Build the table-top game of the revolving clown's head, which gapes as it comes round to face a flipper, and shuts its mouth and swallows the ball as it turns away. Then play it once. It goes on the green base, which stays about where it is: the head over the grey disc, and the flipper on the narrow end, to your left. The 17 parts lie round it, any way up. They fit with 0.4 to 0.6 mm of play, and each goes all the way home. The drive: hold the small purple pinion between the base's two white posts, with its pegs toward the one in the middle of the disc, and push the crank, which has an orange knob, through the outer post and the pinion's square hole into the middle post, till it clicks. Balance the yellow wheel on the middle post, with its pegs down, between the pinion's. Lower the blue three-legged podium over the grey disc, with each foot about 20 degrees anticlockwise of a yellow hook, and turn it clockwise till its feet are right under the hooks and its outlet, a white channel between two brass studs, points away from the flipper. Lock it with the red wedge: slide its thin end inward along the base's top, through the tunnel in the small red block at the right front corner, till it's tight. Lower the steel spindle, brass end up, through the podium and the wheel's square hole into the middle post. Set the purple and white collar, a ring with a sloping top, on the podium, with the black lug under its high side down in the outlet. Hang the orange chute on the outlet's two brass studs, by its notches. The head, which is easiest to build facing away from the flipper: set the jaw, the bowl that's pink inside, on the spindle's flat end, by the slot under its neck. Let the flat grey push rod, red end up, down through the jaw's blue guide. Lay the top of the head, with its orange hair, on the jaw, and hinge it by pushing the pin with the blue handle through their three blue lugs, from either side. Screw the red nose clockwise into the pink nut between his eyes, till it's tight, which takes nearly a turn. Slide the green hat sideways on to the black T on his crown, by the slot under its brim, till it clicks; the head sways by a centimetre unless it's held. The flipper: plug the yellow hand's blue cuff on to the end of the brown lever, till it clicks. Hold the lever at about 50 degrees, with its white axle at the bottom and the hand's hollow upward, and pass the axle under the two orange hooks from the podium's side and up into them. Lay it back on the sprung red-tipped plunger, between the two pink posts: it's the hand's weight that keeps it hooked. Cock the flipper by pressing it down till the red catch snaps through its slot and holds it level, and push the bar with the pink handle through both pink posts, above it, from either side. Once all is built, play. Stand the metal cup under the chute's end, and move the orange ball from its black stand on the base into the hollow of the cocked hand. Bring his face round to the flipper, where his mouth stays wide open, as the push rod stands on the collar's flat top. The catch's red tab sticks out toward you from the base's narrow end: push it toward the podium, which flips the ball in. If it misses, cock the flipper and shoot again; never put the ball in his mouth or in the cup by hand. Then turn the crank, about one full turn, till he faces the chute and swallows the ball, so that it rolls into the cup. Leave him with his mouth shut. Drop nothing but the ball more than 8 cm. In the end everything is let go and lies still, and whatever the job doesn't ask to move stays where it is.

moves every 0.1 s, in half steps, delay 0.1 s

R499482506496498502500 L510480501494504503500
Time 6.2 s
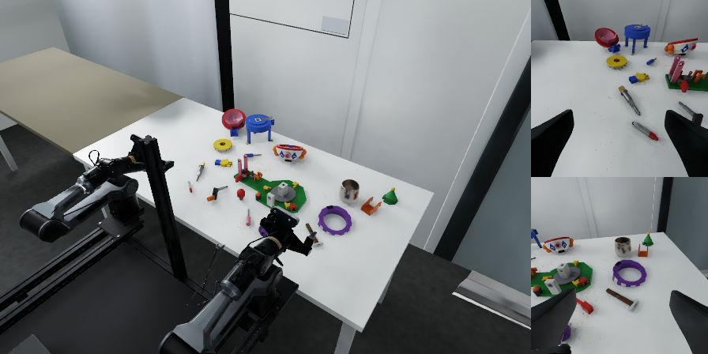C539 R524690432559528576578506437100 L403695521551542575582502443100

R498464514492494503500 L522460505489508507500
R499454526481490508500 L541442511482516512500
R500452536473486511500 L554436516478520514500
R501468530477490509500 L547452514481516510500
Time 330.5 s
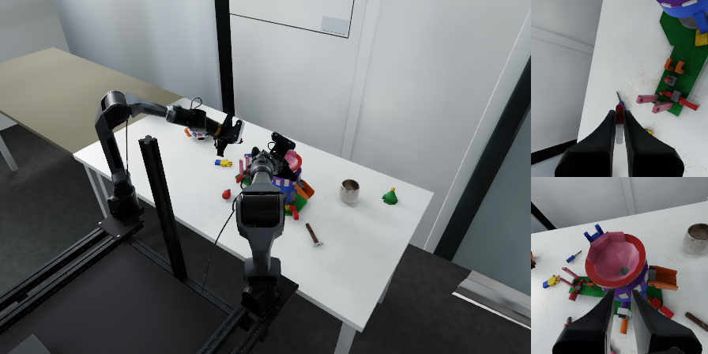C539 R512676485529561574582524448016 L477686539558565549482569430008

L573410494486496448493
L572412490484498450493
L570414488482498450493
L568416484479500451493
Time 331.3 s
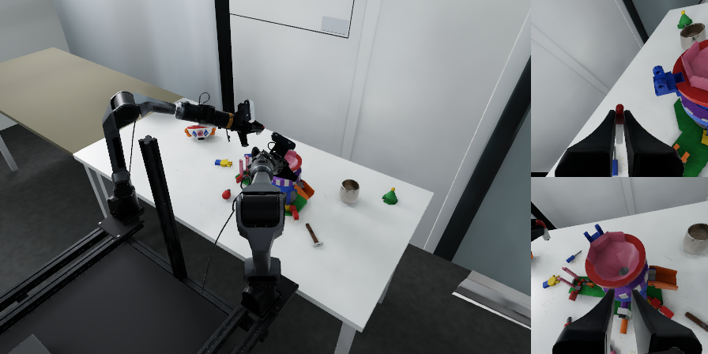C539 R512676485529561574582524448016 L499671536581544538512551415008

L561436463466510462493
L557442458464512466493
L555446456464516468493
L552454452463518472493
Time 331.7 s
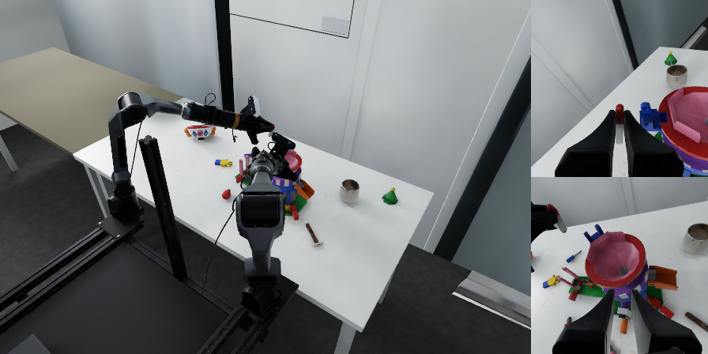C539 R512676485529561574582524448016 L508668530589537525515529405008

L548458451463518474493
L532460465476512479493
L526468471480510482493
L523474475482508484493
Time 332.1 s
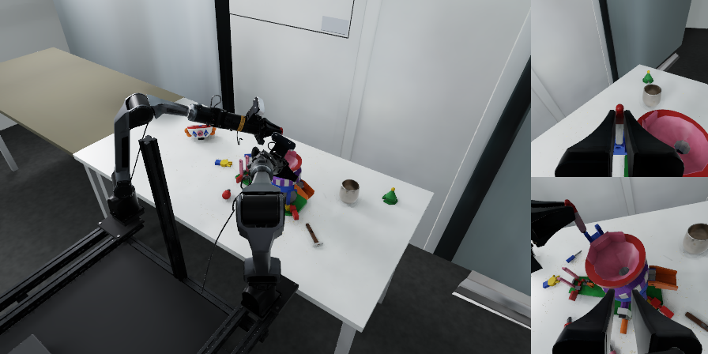C539 R512676485529561574582524448016 L514669524594533512510510401008

L523476475482508484493
L521472476486508484493
L514470482491506487493
L510470487497504488493
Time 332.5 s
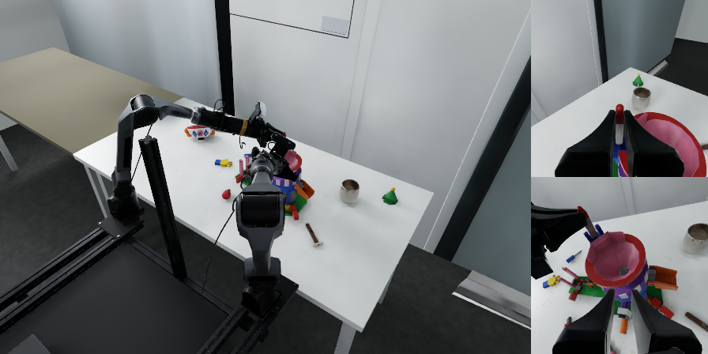C539 R512676485529561574582524448016 L516672522595531506507500400008

L507474493499502488493
L507478493501502490493
L505484495501500492493
L503482494501500492493
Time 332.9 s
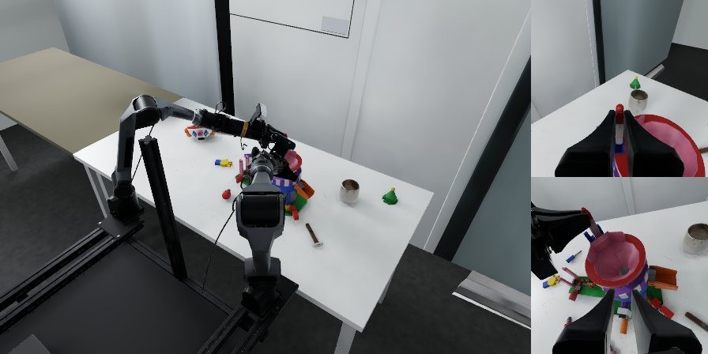C539 R512676485529561574582524448016 L517673521595529506507498400008

L503476492503502492493
L503470490503502492493
L503466490503502492493
L503466492503502492493
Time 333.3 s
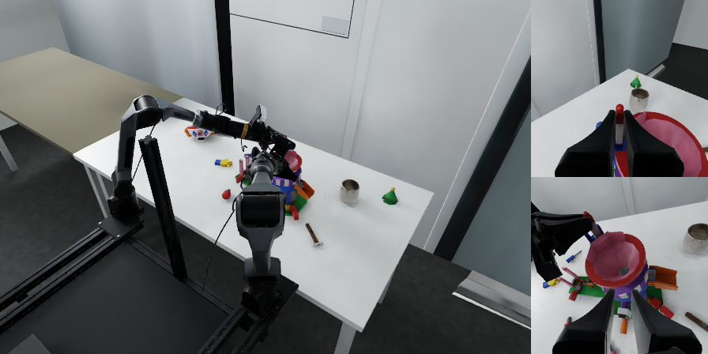C539 R512676485529561574582524448016 L517674522596529506507498400008

L501468492503502494493
L501470494503502494493
L500470496501500494493
L500476498
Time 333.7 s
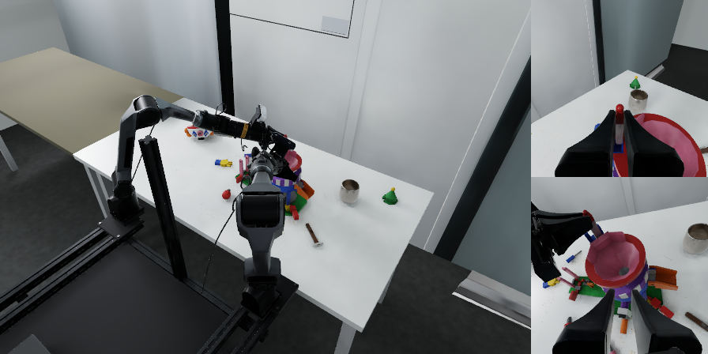C539 R512676485529561574582524448016 L517673521596528506506498400008

L502484498
L502490500
hold
hold
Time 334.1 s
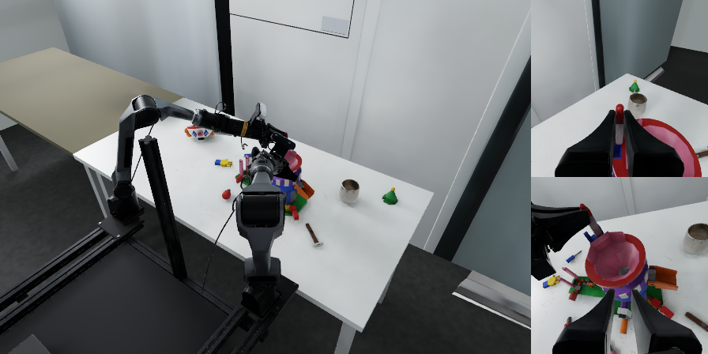C539 R512676485529561574582524448016 L517671520596526505506499400008

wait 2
L498508504
L493516507
L491522507
L489530507500498502493
L491532507
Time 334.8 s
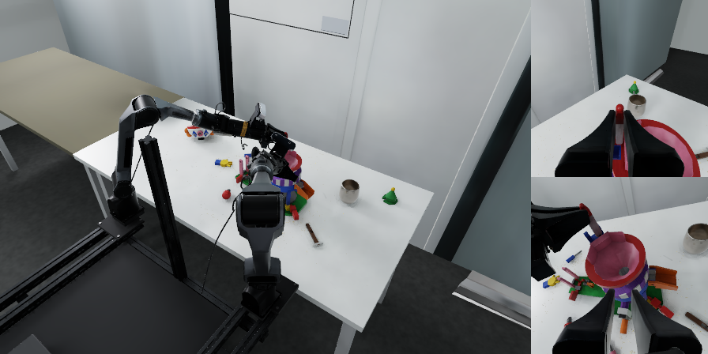C539 R512676485529561574582524448016 L517671520597525505506499400008

L495530507
L495528505
L497530506
L497534506
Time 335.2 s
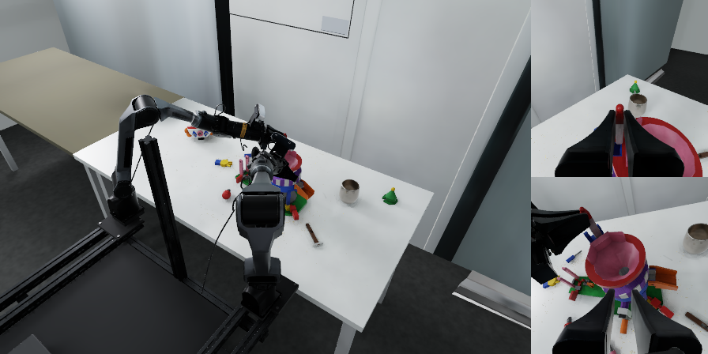C539 R512676485529561574582524448016 L517672520597525506506499400008

L497536506
L495536505
L495536505
L497536506
